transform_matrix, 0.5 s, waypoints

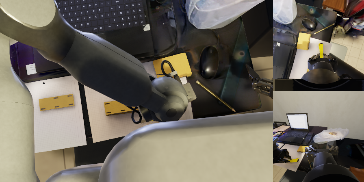R 294 -328 191, 78 24 -59, 27 -96 -3, 89. L 207 -83 25, 4 -11 -99, -95 -33 0, 20. Camera 103 13 1071, 16 -2 -99, -11 -99 0
right matrix: 0.571 0.269 0.776 0.294 0.133 -0.963 0.235 -0.328 0.810 -0.031 -0.585 0.191; gripper: 0.089
left matrix: 0.324 -0.945 0.036 0.207 -0.939 -0.326 -0.111 -0.083 0.117 0.002 -0.993 0.025; gripper: 0.020

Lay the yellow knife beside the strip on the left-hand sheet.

left matrix: 0.275 -0.961 0.033 0.210 -0.954 -0.277 -0.115 -0.025 0.120 0.001 -0.993 0.057; gripper: 0.009
